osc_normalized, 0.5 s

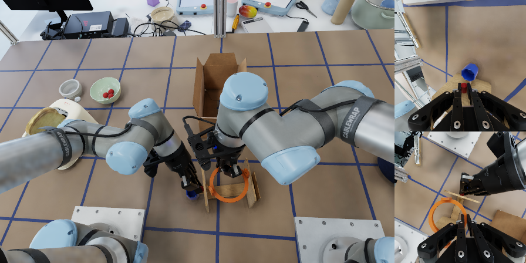R 226 -9 172, -7 12 -99, 88 47 0, 11. L 190 64 75, -41 -41 -82, 86 13 -49, 18. Camera 1 -2 775, 49 10 -87, 6 -100 -8

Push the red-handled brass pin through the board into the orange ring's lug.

[0.000, 0.000, 0.000, 0.000, 0.000, 0.000, 1.00, -0.009, 0.033, -0.004, 0.000, 0.000, 0.000, 0.99]
